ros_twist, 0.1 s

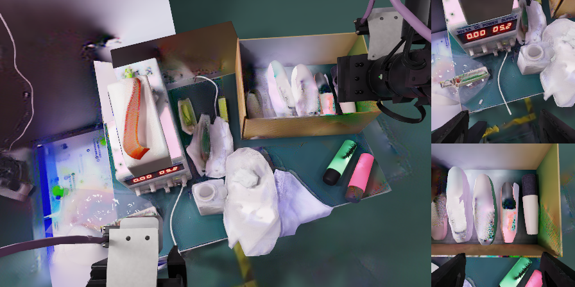R 452 -208 212, 51 7 -86, 13 -99 0, 60. L 149 97 223, 62 6 -78, 9 -100 -1, 56. Camera 149 -4 660, 36 6 -93, 7 -100 -3

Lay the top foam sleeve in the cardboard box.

finished: true
